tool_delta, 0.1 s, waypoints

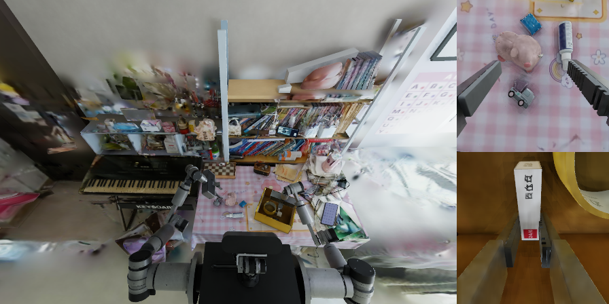R 347 1173 612, 11 97 24, -90 0 43, 14. L -68 1017 613, 50 87 3, 6 1 -100, 61. Camera 1203, -1 72 70, 100 2 0

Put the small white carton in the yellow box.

R501500502501500500486 L501502503500500500501
